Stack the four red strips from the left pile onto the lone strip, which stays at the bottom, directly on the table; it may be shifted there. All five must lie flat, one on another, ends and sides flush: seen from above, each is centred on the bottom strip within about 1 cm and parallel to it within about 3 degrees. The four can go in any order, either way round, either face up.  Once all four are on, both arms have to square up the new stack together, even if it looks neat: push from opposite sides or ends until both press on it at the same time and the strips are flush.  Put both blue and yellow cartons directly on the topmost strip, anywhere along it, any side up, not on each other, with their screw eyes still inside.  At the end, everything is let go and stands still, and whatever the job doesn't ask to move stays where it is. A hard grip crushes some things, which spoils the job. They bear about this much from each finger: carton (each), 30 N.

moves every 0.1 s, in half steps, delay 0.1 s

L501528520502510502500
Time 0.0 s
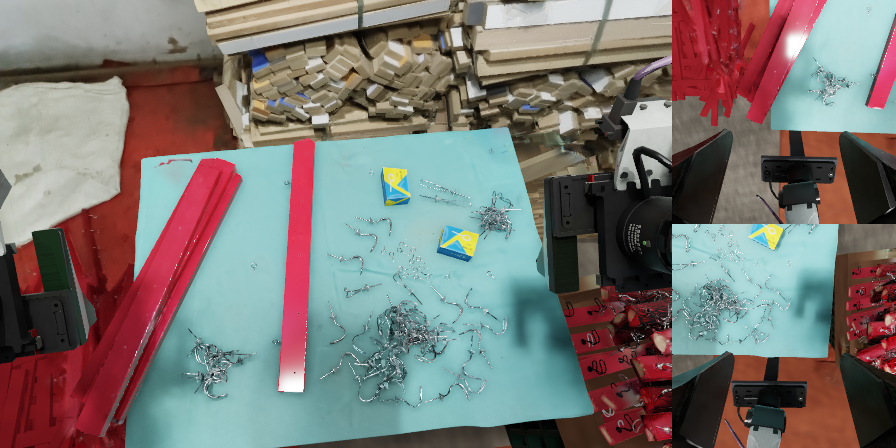C567 R562610290495589546599500511087 L425616273498588548599496513087

L503554540506518504500
L505590568511532509489
L508598592521544513489
L511596609531552514486
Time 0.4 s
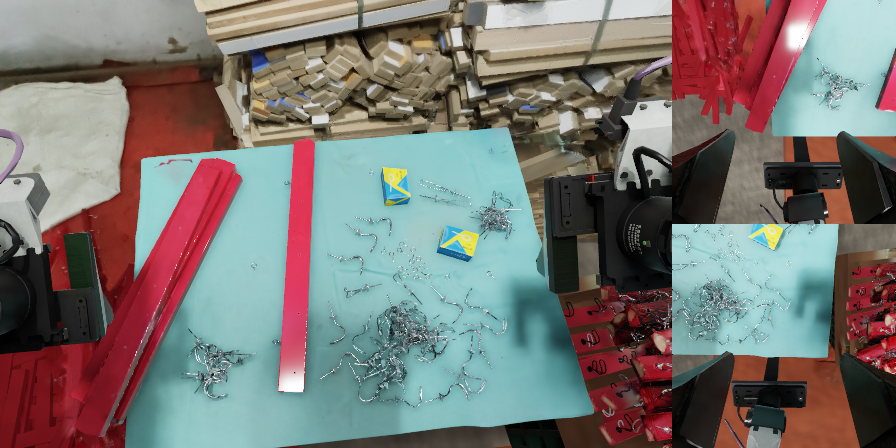C567 R562610290495589546599500511087 L425629277500590543600496506080

L508592622535554514492
L508590616533550512491
L507598608527546510495
L506600582514534505500
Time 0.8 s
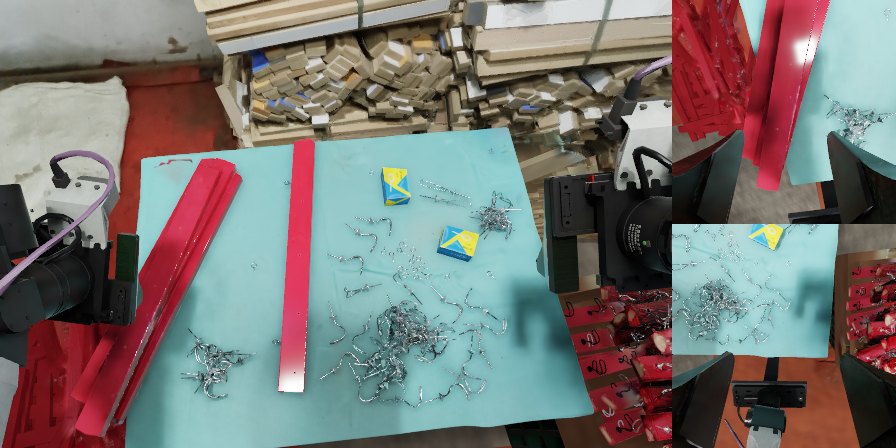C567 R562610290495589546599500511087 L426651292508587549598501483065

L506596562506526502500
L507584544502518500500
L508580530498514498500
L509552519500512498500
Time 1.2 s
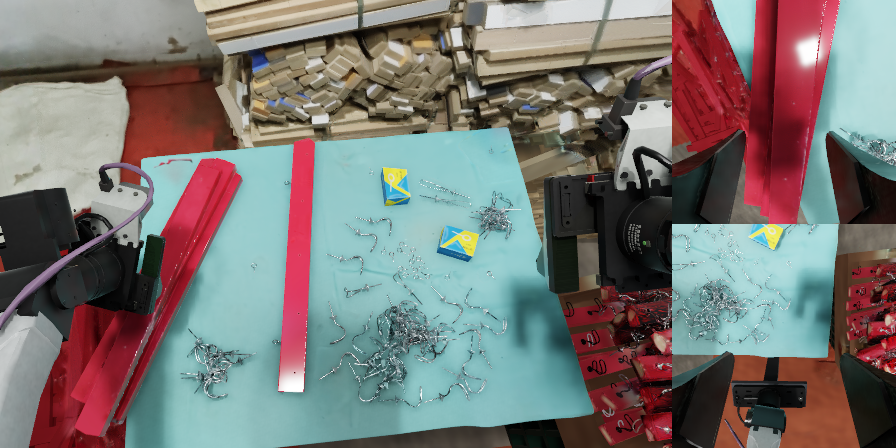C567 R562610290495589546599500511087 L425667297511588546597501475065

L509524515502510498500
L509504513506508500500
L511500511504508498500
L511502507504508498500
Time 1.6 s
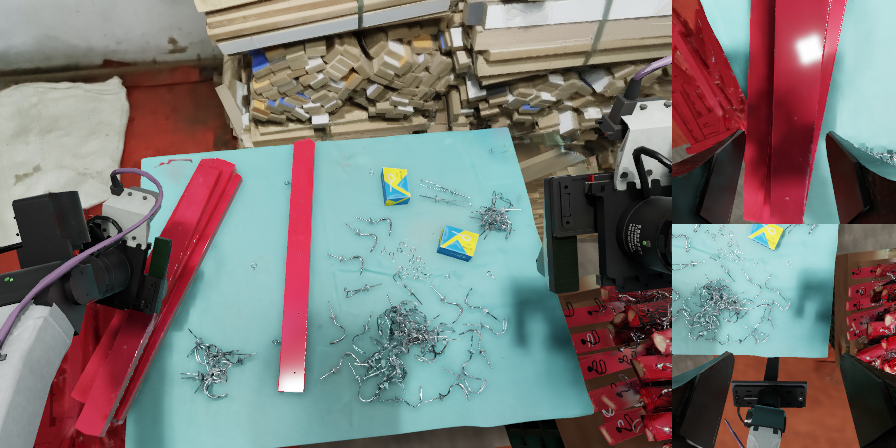C567 R562610290495589546599500511087 L425670298511588546597501475065

L510502505502508498500
L510504503502506498500
L508504501
L504504500
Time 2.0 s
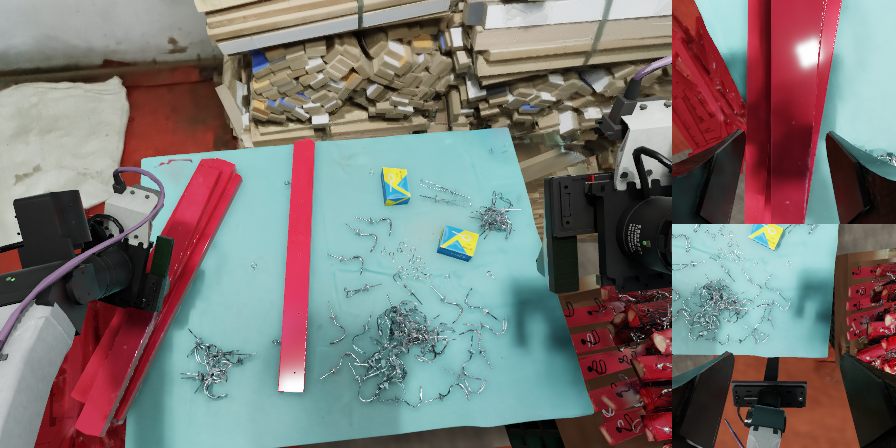C567 R562610290495589546599500511087 L426670299513587547596501472065

hold
hold
hold
L500518496494500500500
L502534496490502499500
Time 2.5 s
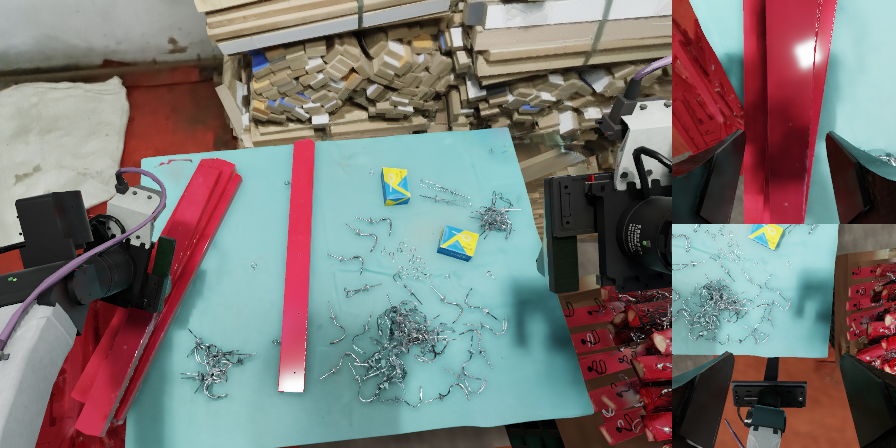C567 R562610290495589546599500511087 L426671299514587547596500471065

L502542494486502497500
L501538492488502497500
L502522494492500499485
L500508496496500500485
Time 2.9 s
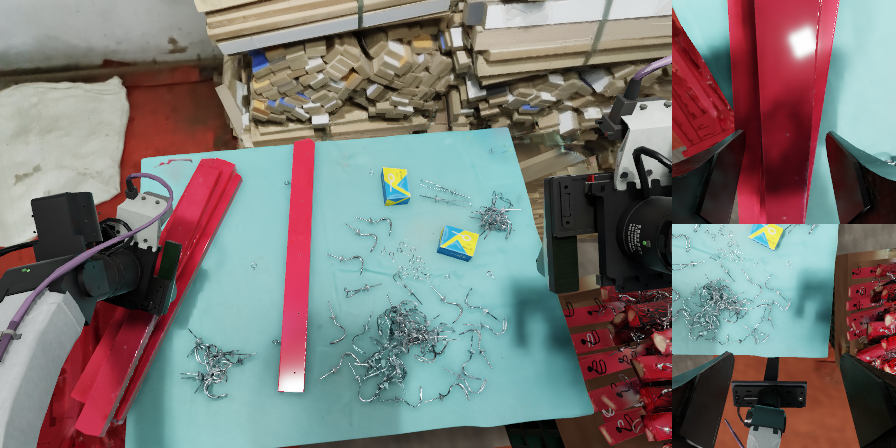C567 R562610290495589546599500511087 L427677299515590541596497471062

L500504498498500500491
hold
hold
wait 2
L500502498498500500476
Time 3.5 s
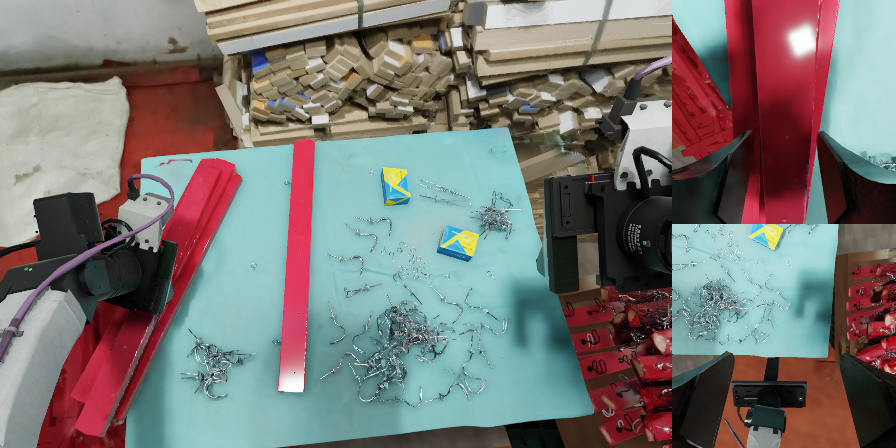C567 R562610290495589546599500511087 L427678298516590540595497470051

L500502498498500500476
L500500498498500500486
L500500498498500500489
L500462498498500500489
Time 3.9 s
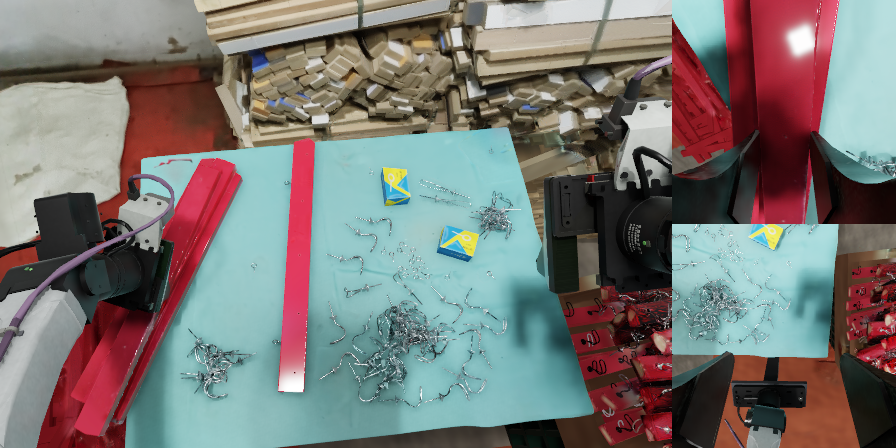C567 R562610290495589546599500511087 L427678298516590540595497470039

L502426498498498500489
L541404515500492500490
L582390532506486500490
L627414543508478499490
L645438544508470497490
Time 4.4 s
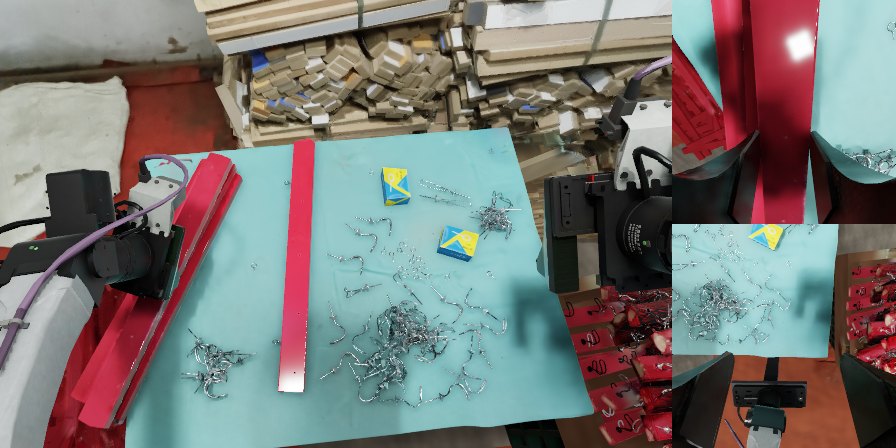C567 R562610290495589546599500511087 L439668303517591539595496469039

L644458548508460497490
L636470557508454495490
L631478565508450497490
L629476569512448497490
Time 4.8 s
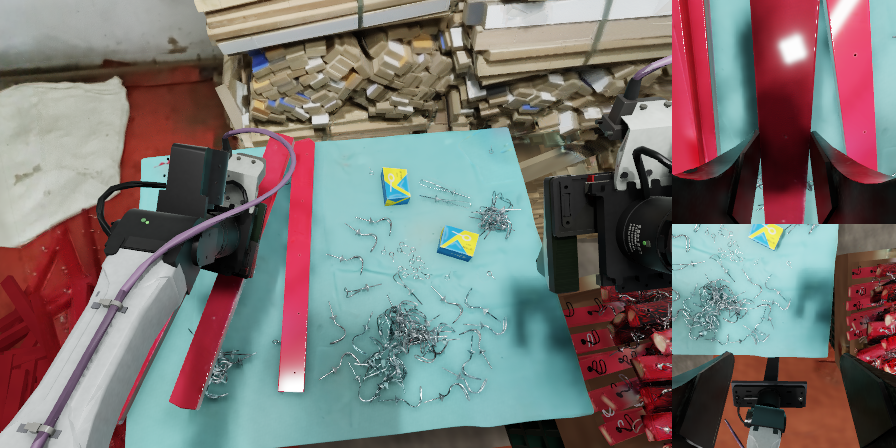C567 R562610290495589546599500511087 L467667309515590540597494477039

L600502559512454499490
L569528545510460499490
L522550533508466501490
L498554536510472501490
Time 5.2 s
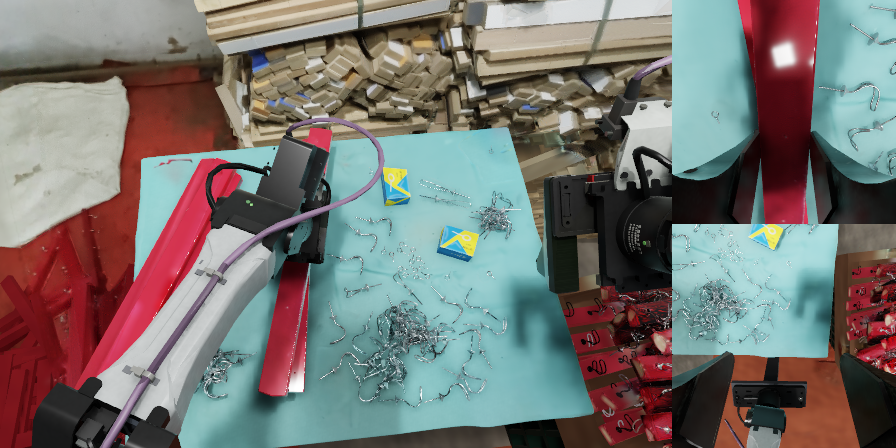C567 R562610290495589546599500511087 L483673312510591539599494487039

L488536535512480501490
L488522529510484501490
L488506523510488501490
L485504511508488501490
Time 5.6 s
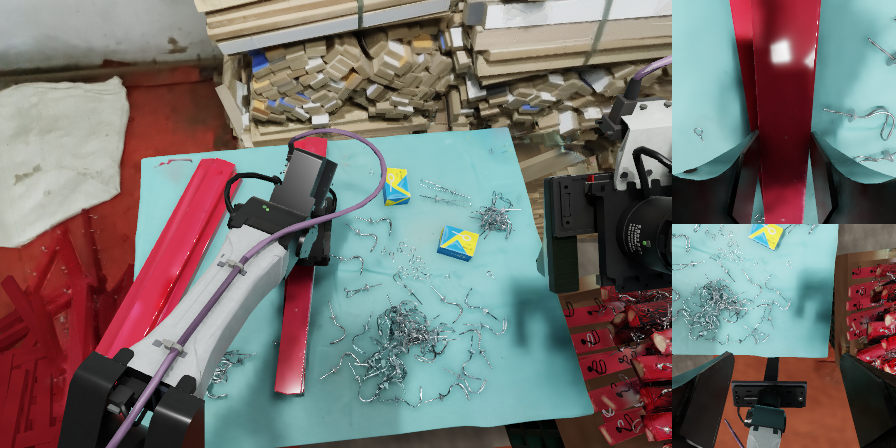C567 R562610290495589546599500511087 L484681313508591540600495492039

L484500507506488502490
L484496507506488502490
L484496507506488502490
L484496507506488502490
L484496507506488502490
L484496507506488502490
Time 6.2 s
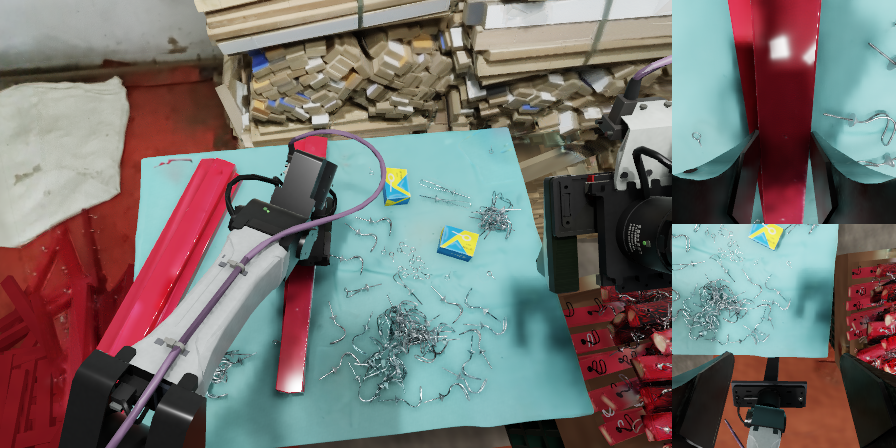C567 R562610290495589546599500511087 L484682313508591541600495493039

L484496507504488504490
L484496507504490504490
L486496505502492502490
L490496505502494502490
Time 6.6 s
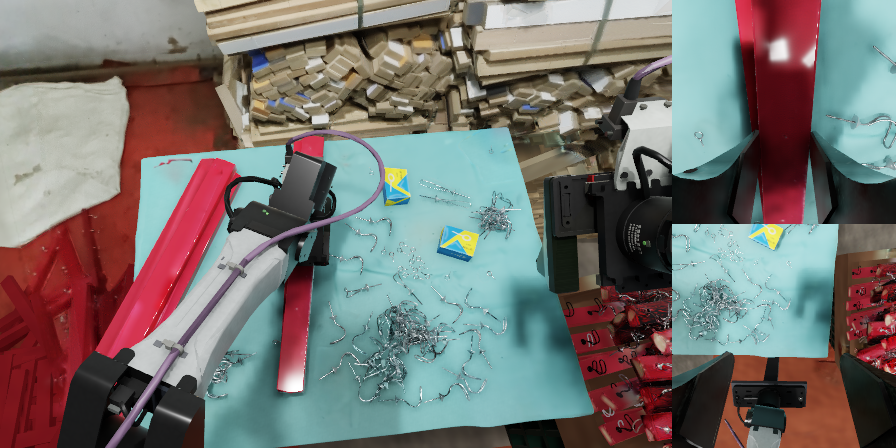C567 R562610290495589546599500511087 L483682314507591542600495494039

L490496505502494502490
L490496505502494502490
L492496505
L494496504
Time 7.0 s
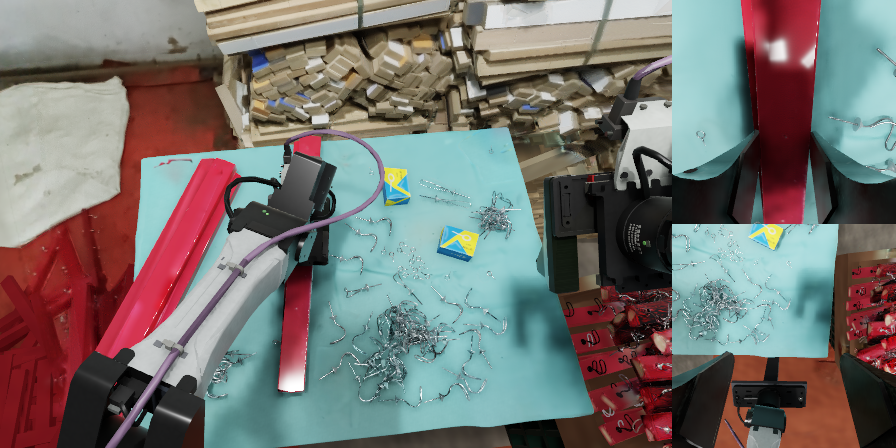C567 R562610290495589546599500511087 L483682314505590542600496496039

L494496502
L496496502
hold
hold
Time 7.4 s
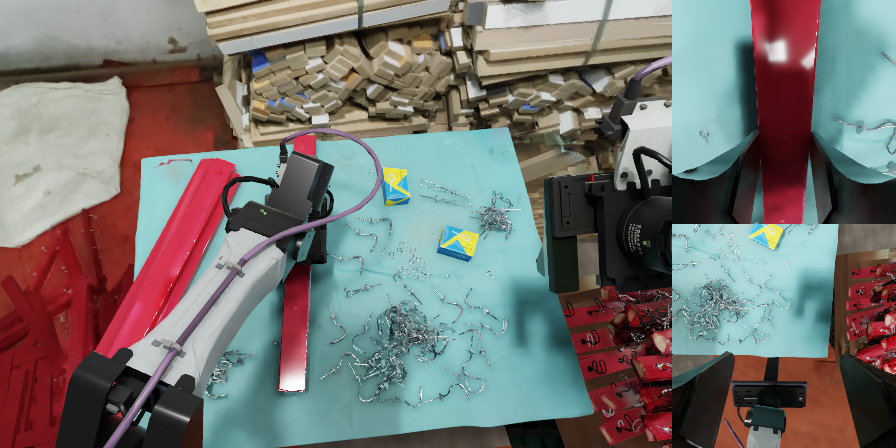C567 R562610290495589546599500511087 L482682314504590543600496498039

L502496500
L502496500
L502496500
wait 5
L502498500500502500526
L502500500500502500526
L502500500500502500520
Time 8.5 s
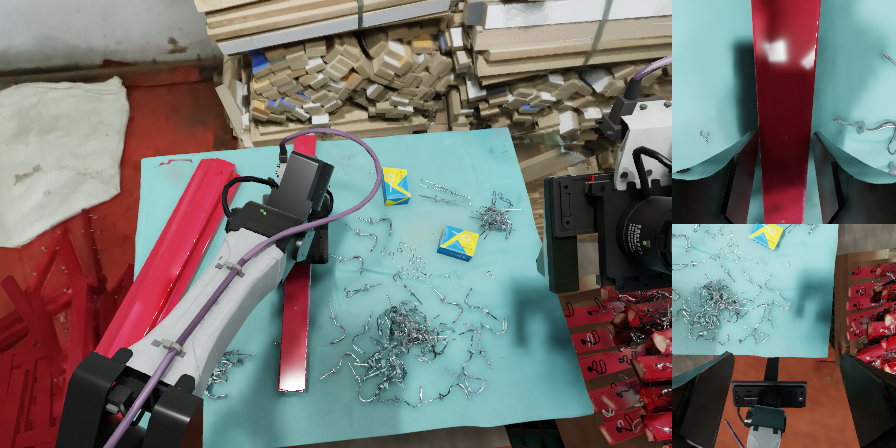C567 R562610290495589546599500511087 L482682314504590543600496499053

hold
L502466500
L502434500
L502402500
L504378502
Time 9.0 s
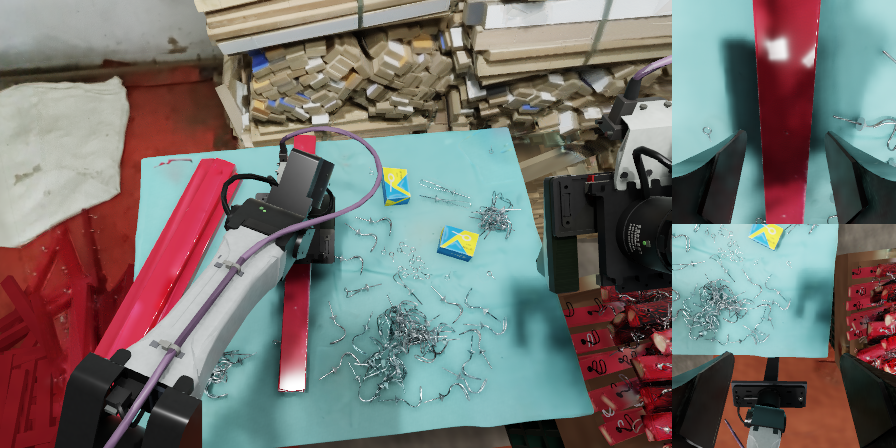C567 R562610290495589546599500511087 L482679314504591542600497498064

L451404487504510502500
L396440471506520504500
L351476458507528508500
L341492465509536507500
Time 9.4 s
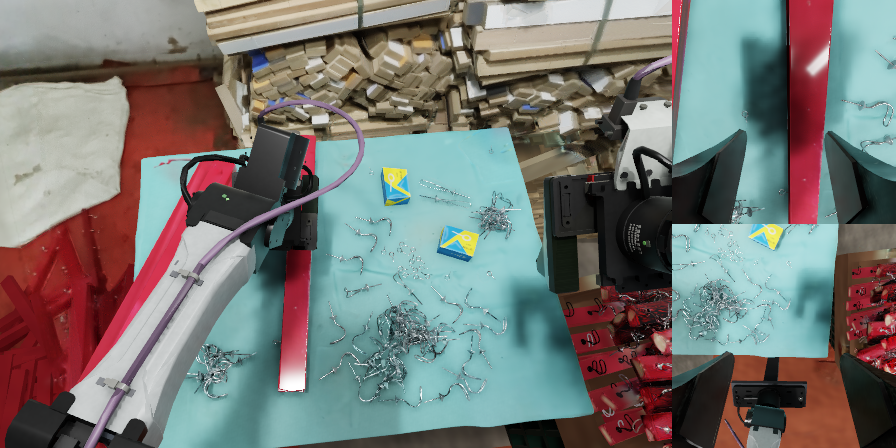C567 R562610290495589546599500511087 L471666314503589546600498496064

L358492482516544505500
L371486491520550503500
L381496494518552501500
L391508495516552499500
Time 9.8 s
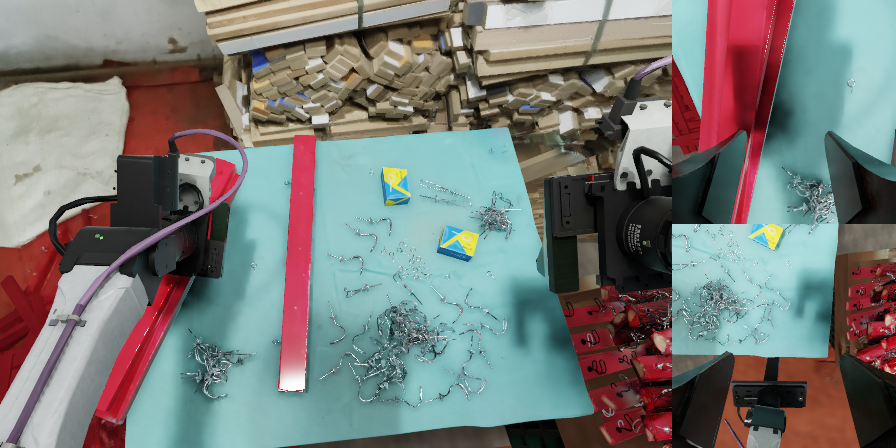C567 R562610290495589546599500511087 L441666307504588548599504485064

L436542498504546494500
L476568500493538490500
L513558507493530488500
L529550508493522488500
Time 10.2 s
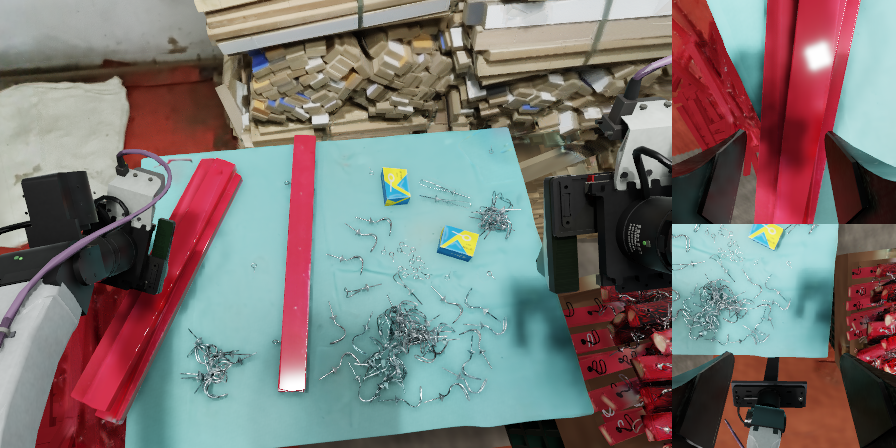C567 R562610290495589546599500511087 L425670305509587548596505472064

L528528506497514490500
L524518506499510490500
L524518506497510490500
L524518504497508490500
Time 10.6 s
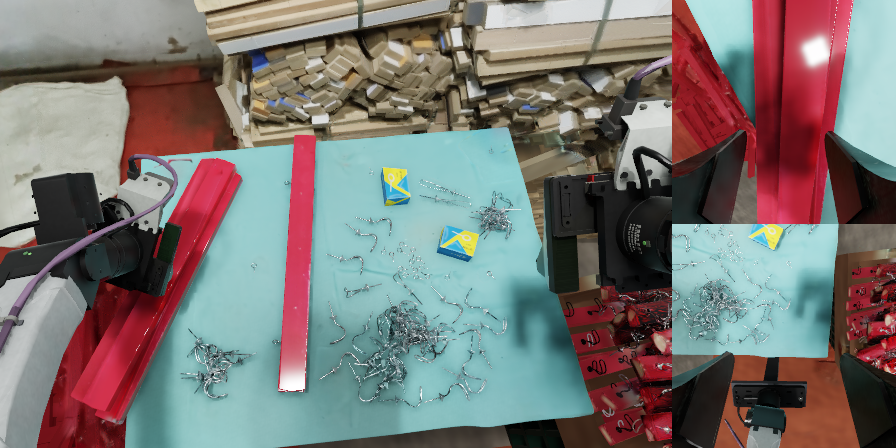C567 R562610290495589546599500511087 L426673306512588546594504468064

L520518503497506492500
L514512503498504494500
L510506501
L506504502
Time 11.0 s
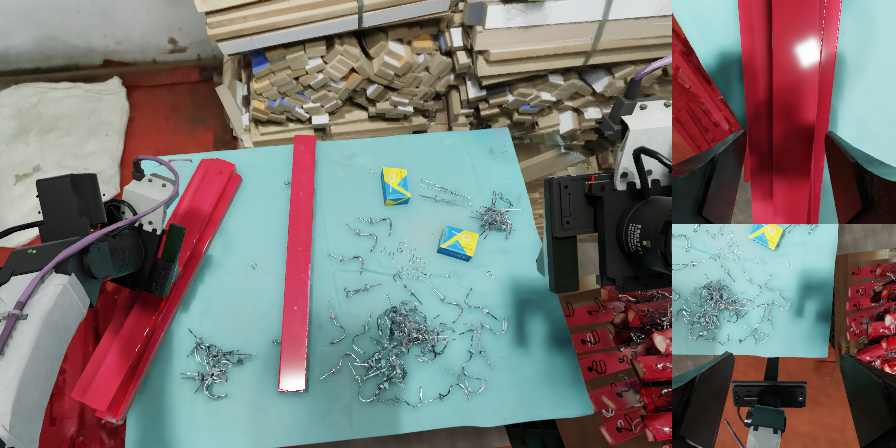C567 R562610290495589546599500511087 L427675306516588545594500465064

hold
hold
hold
hold
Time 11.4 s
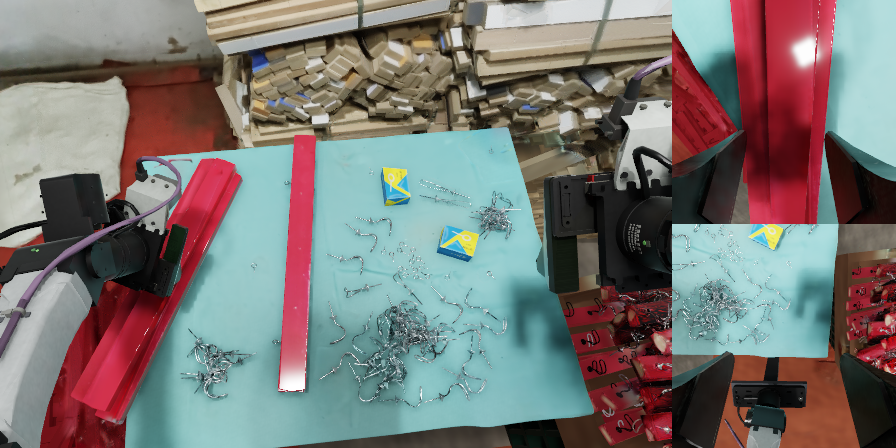C567 R562610290495589546599500511087 L428675306517588544594499465064

hold
L500514498496500500500
L502530496492500499500
L502536494490500499500
L500532494490500499500
L500518496494500500486
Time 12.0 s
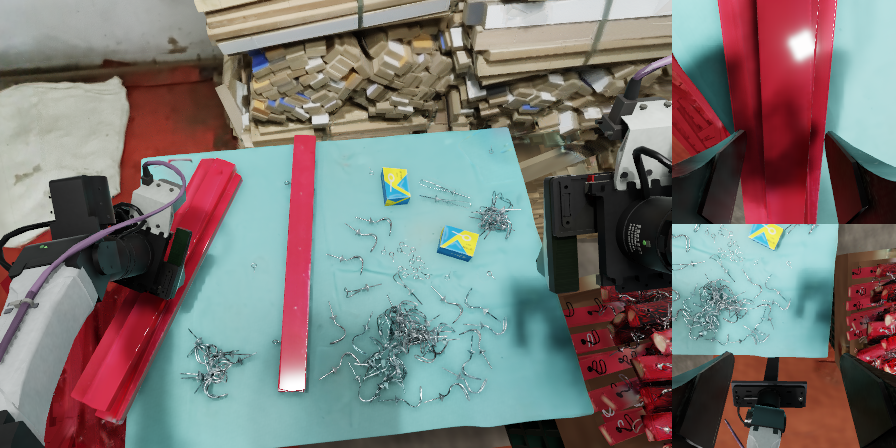C567 R562610290495589546599500511087 L429680305518590540593497464064

L500510498498500500486
L498502500500500500491
hold
hold
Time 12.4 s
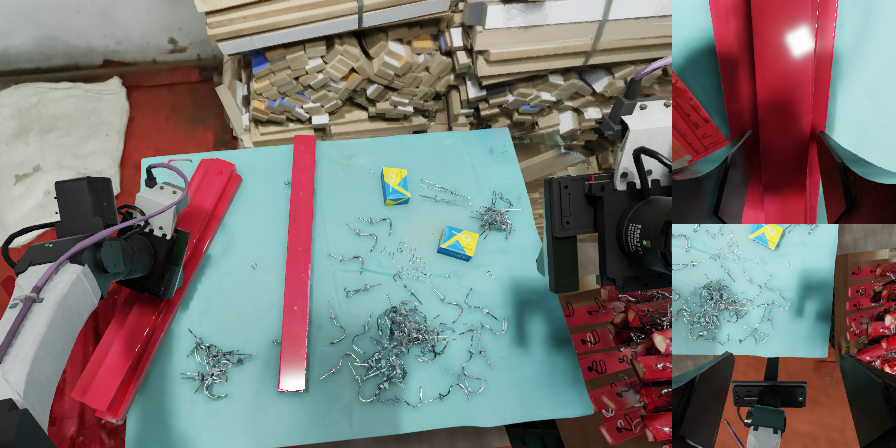C567 R562610290495589546599500511087 L429682305519590538593496464050

hold
L498502500500500500477
L498502500500500500477
L498502500500500500486
L498502500500500500489
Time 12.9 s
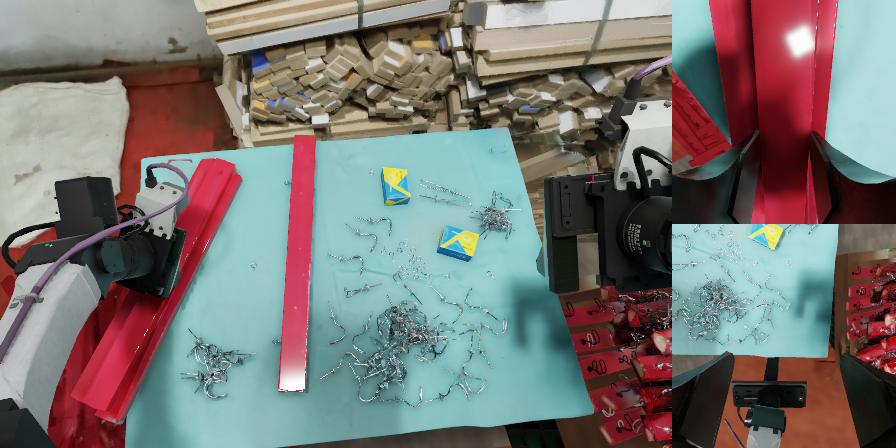C567 R562610290495589546599500511087 L429682305519590538593496464039

L498470500500500500489
L500438500500500500489
L518396503500496500490
L535358510502492500490
L583378516504482500490
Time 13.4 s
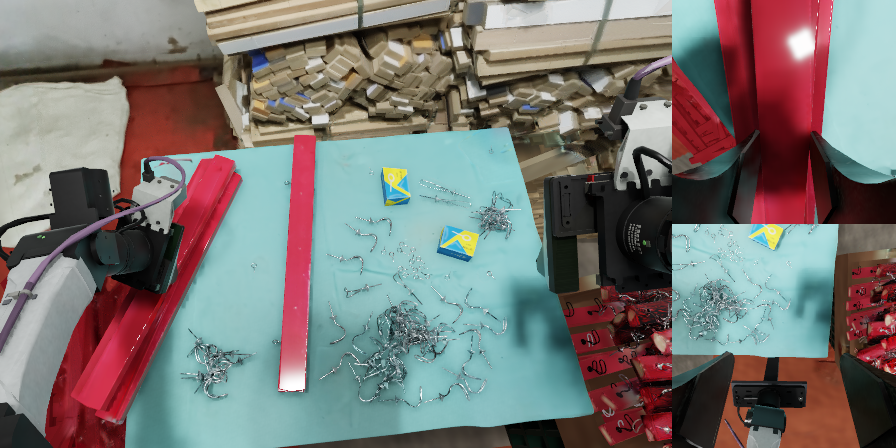C567 R562610290495589546599500511087 L430676306519591537593495464039

L621408514504472498490
L643442506502464498490
L641454512504456498490
L630452529510448499490
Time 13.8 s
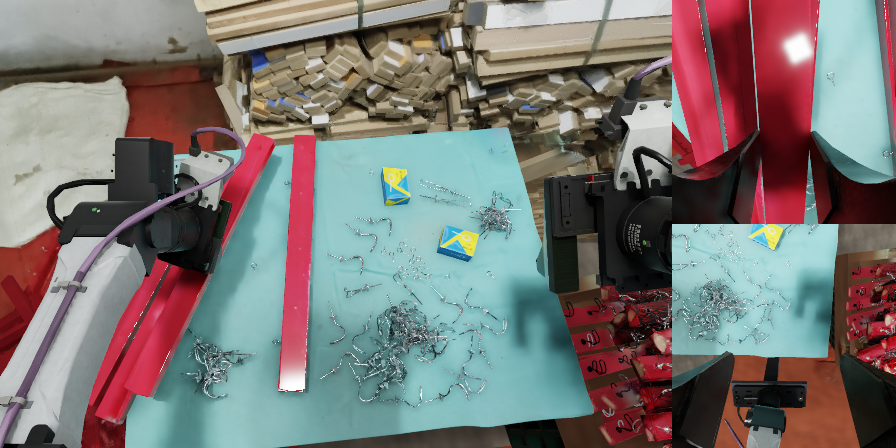C567 R562610290495589546599500511087 L451668309519591537594494467039

L625456542512444499490
L613484542510446499490
L601510537506450500490
L558534526504458502490
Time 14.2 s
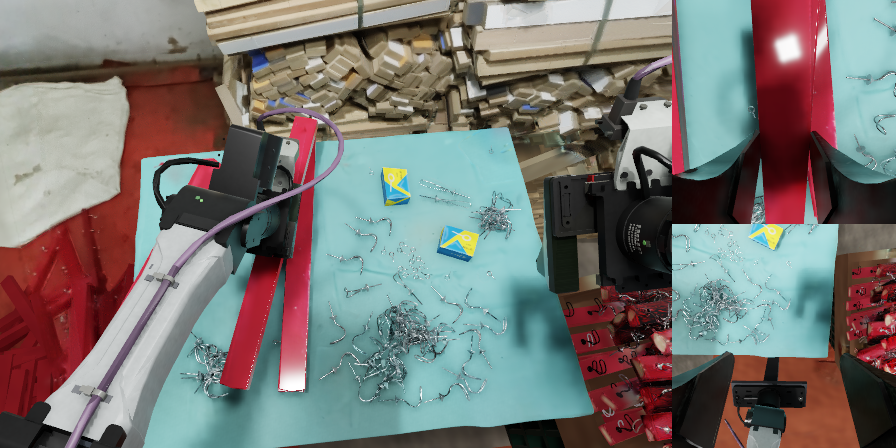C567 R562610290495589546599500511087 L476667313514590541598493481039

L524544526506466504490
L500530524508474503490
L488520525508478505490
L487510513506484506490
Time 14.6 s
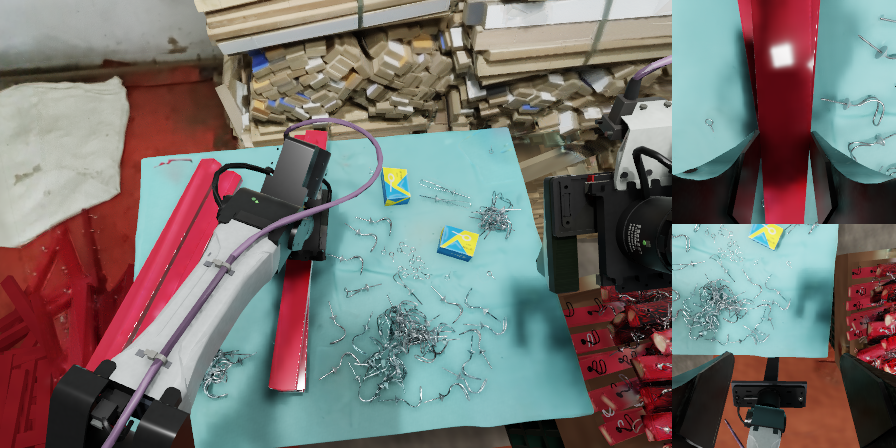C567 R562610290495589546599500511087 L483676313510591540599493491039

L484506503506486506490
L484502499504488506490
L482500499504488506490
L482498499502488506490
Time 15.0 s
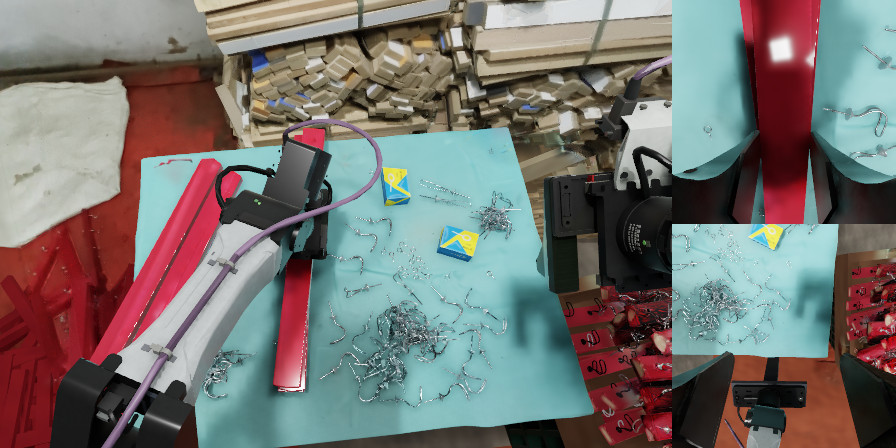C567 R562610290495589546599500511087 L483677314509591541600494493039

L482498499502488506490
L484498499502488506490
L484498499502488506490
L484498497502490504490
L486498497502492504490
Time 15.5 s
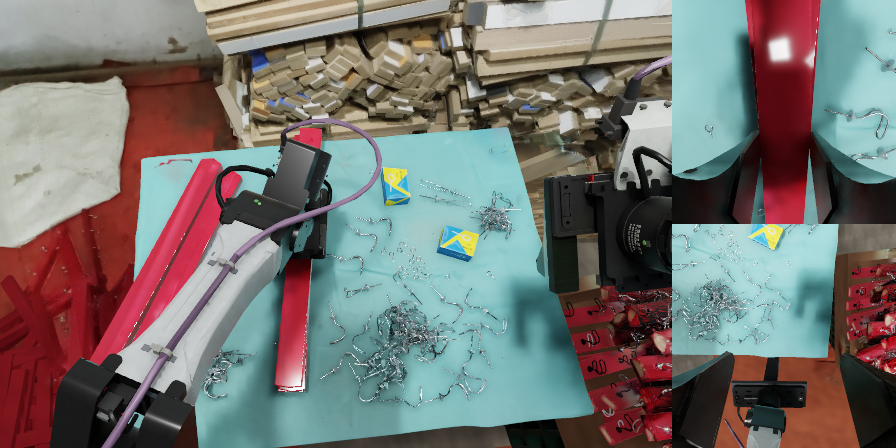C567 R562610290495589546599500511087 L483677314507591541600494495039

L488498497502494504490
L492498497
L494498496
L494498496
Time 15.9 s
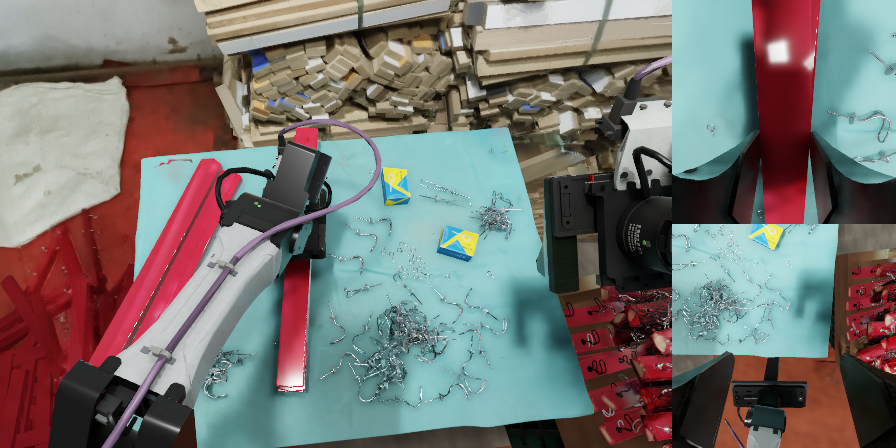C567 R562610290495589546599500511087 L482677314506590543600495497039

L494498496
L496498496
L496498496
L496498496
L496498496
L496498496
L496498496
L496498496
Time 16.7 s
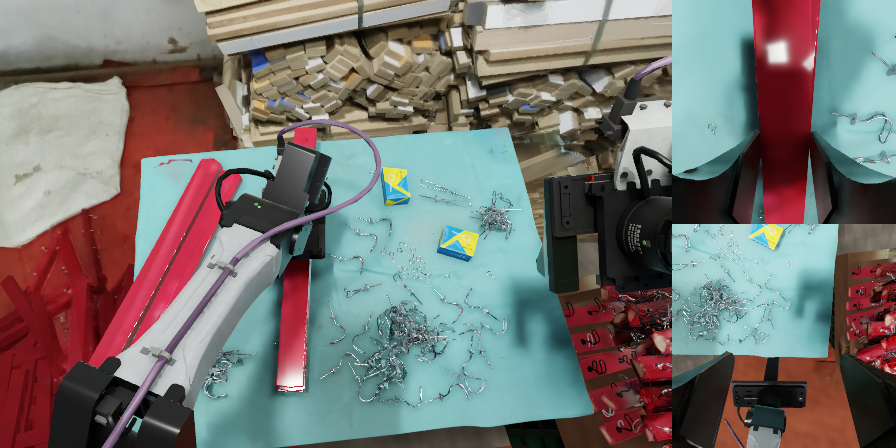C567 R562610290495589546599500511087 L482677314505590543600496498039

L498498496
hold
hold
L500500498498502500526
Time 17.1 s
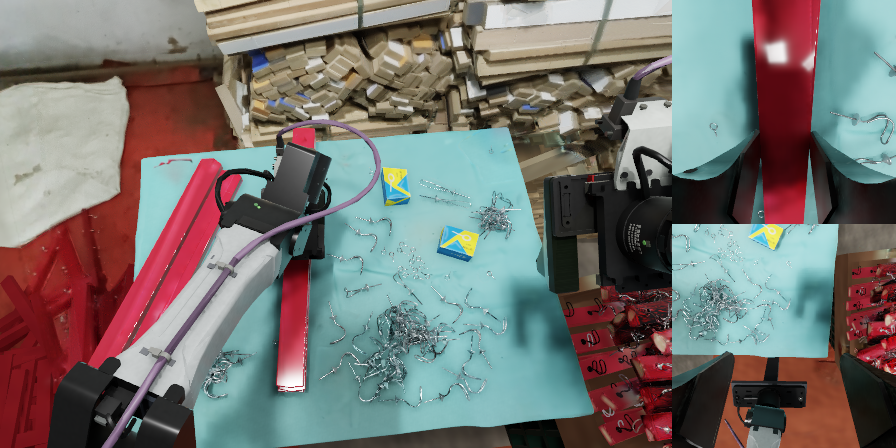C567 R562610290495589546599500511087 L481677314504590543600496498039

L500500498498502500526
L502500500500502498520
L506496506
L507462508
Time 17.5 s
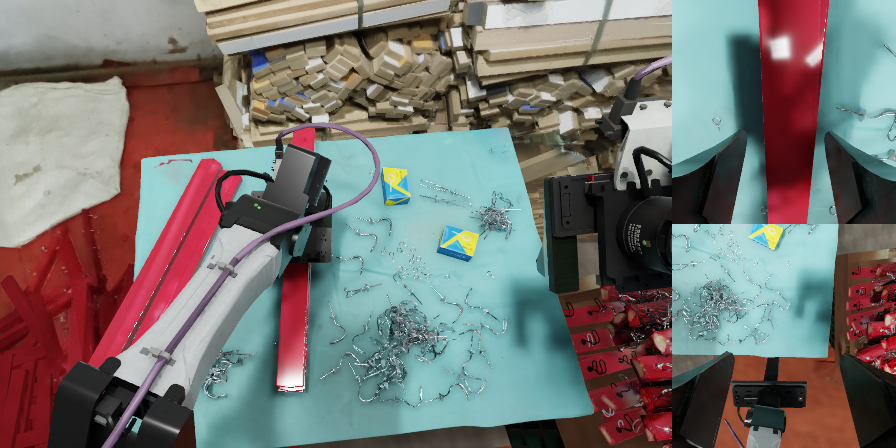C567 R562610290495589546599500511087 L480678313503591541600498499064

L509426509504502496500
L509394513506502496500
L513370521510502493500
L460404505514512495500
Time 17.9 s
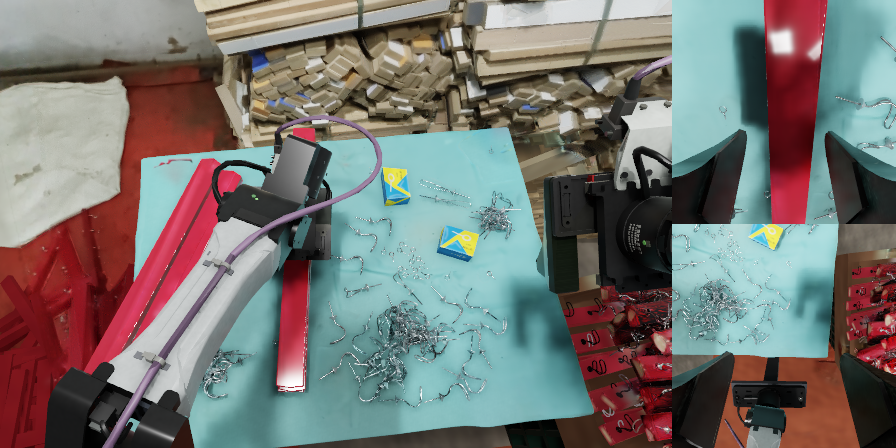C567 R562610290495589546599500511087 L480671313502592540600498499064

L405448482514522499500
L359488467516532503500
L352502482522540501500
L366502501530550498500
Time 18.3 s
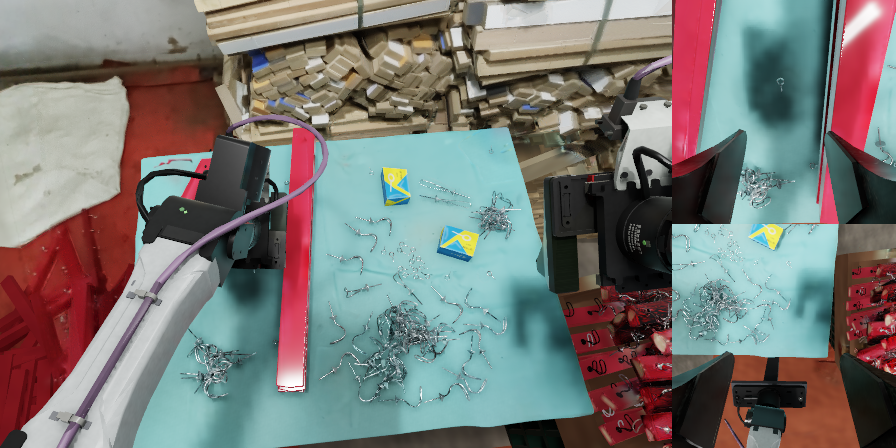C567 R562610290495589546599500511087 L461665305500592540600502496064

L375496515536556498500
L399514521532554496500
L421534523524552494500
L468558528513544491500
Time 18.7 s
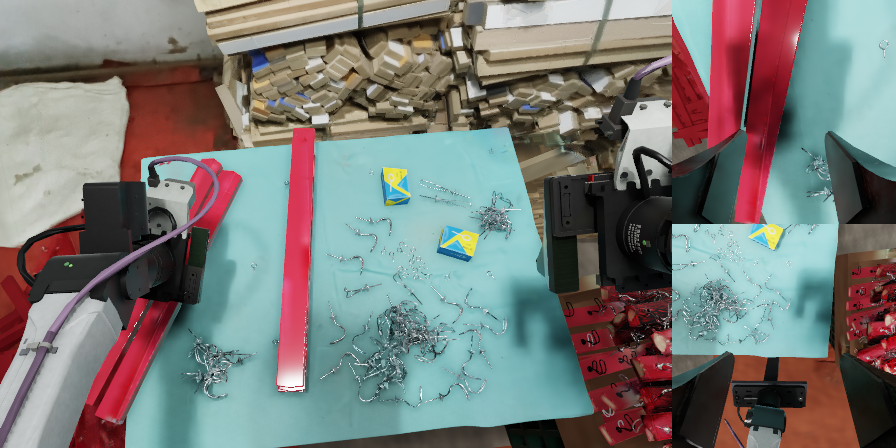C567 R562610290495589546599500511087 L435670299505590543598503483064

L498572532505536490500
L517558537503528490500
L520538535505520492500
L520512535511516491500
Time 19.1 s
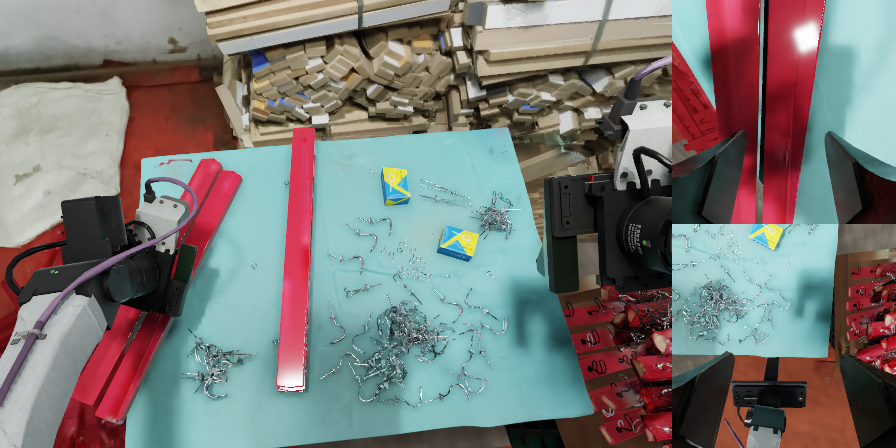C567 R562610290495589546599500511087 L430680298511591540596501472064

L520504535514514493500
L520504531511512491500
L520504529509512491500
L516504525508510493500
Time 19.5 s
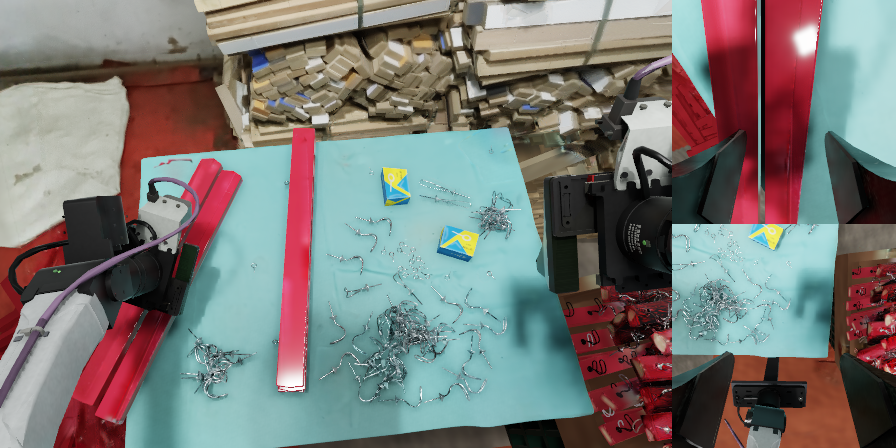C567 R562610290495589546599500511087 L431680300513590542595501469064

L511506517506506496500
L507500514
L503498510
hold
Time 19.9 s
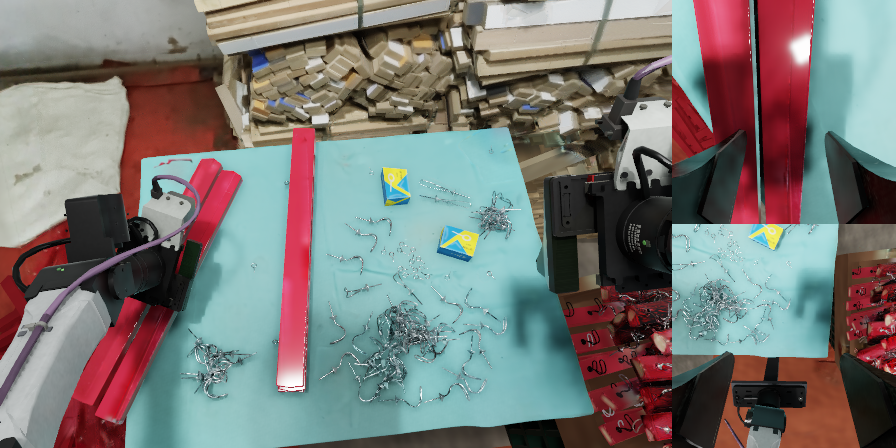C567 R562610290495589546599500511087 L432681302517588544594499466064

hold
hold
hold
hold
L500504498498500500483
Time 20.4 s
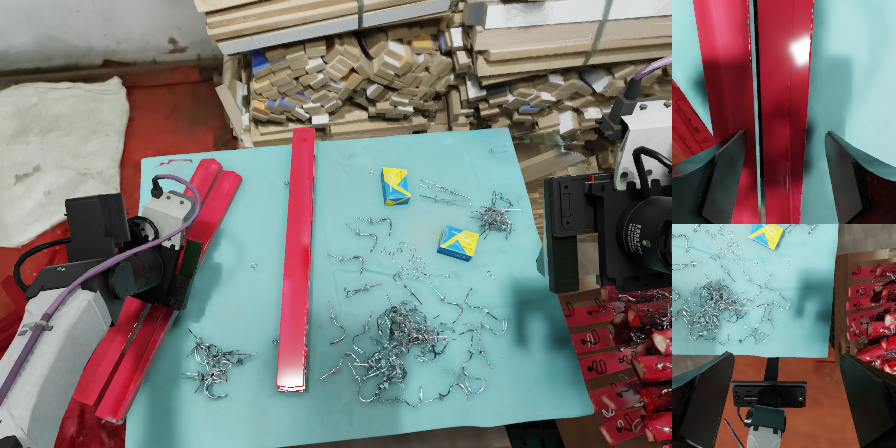C567 R562610290495589546599500511087 L432681302517588544594499466064

L500510496496500500483
L500520494492500499490
L502526494490500499500
L502522494492500499500
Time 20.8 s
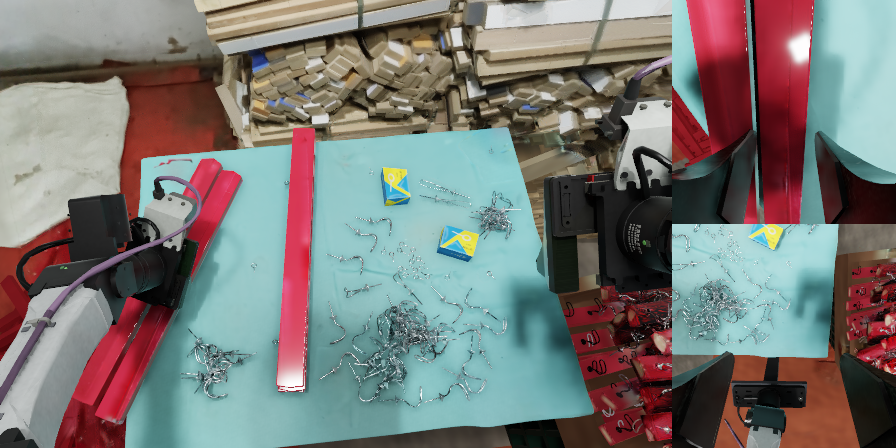C567 R562610290495589546599500511087 L432683302517589542594498466048

L500514496494500498500
L500504498
hold
hold
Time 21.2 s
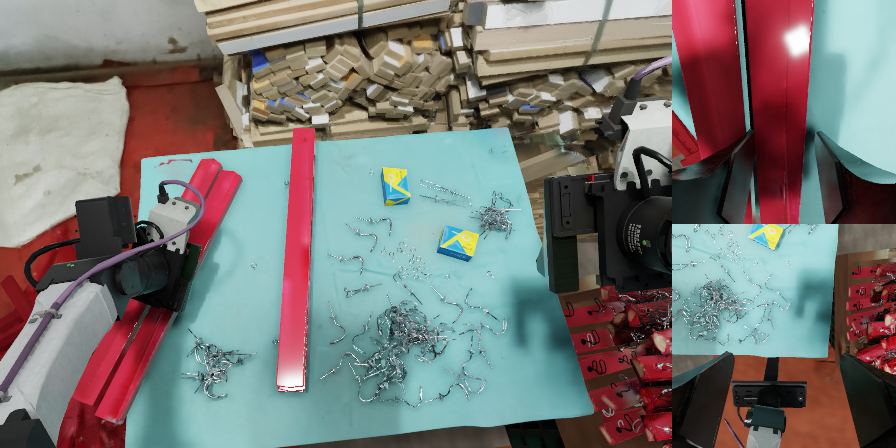C567 R562610290495589546599500511087 L432686301518590539594496466048

hold
hold
L500498500500500500479
L500498500498500500479
L500498500500500500487
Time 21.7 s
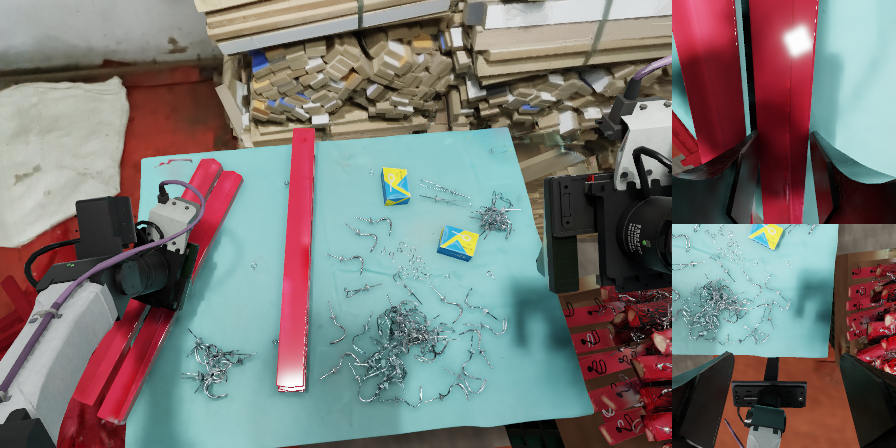C567 R562610290495589546599500511087 L432686301518590539594496466039

L500498500500500500489
L500464500500500500489
L500430498500500500489
L502382500
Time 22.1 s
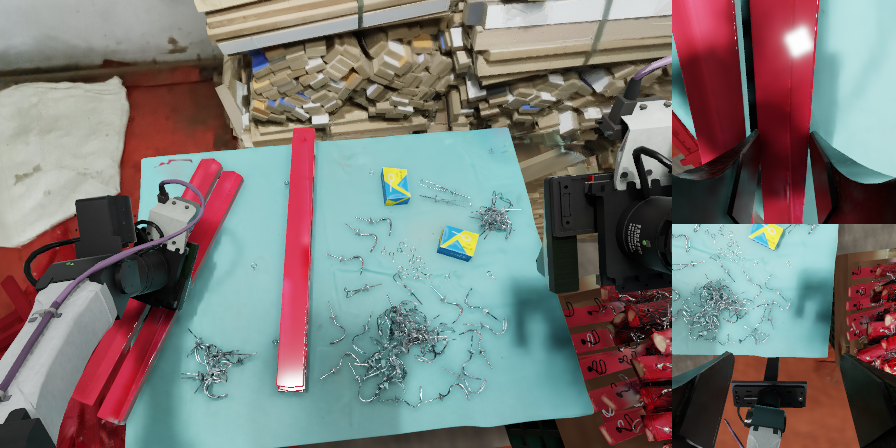C567 R562610290495589546599500511087 L433685301518591538594496466039

L502342502
L545344509506490500490
L587364510506482500490
L631418511502472498490
